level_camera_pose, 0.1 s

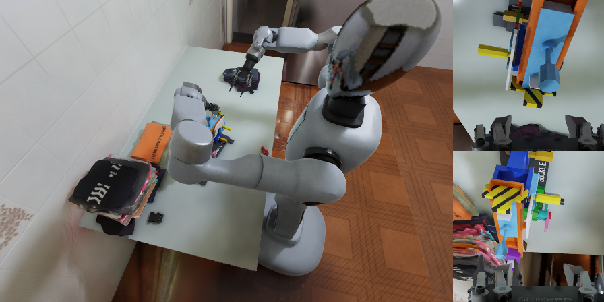R 46 708 845, -44 59 -68, 88 15 -45, 58. L -73 748 770, 23 76 61, -95 4 31, 62. Camera 1041, 0 82 57, 100 0 0
R511677461456559432588515455058 L482687443523576561405504531062

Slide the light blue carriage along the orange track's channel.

R511677461456559432588515455059 L482688444525575561407503536062
